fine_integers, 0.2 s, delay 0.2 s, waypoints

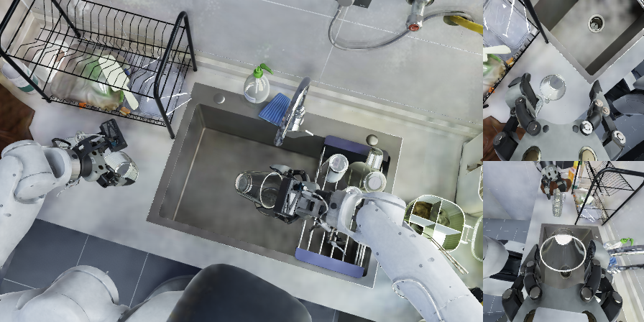R 372 64 293, -12 92 -37, 97 18 14, 87. L 281 411 175, 50 -31 -81, -52 -85 0, 101. Camera 185 19 1173, 23 13 -96, 49 -87 0
37204,6427,29267,-12605,-16741,-10168,8712,28073,41078,17457,27271,-7710,8836,10134

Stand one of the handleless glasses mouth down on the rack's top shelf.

37190,6439,29361,-12655,-16701,-10168,4659,29865,32489,18643,23398,-3540,9912,10248
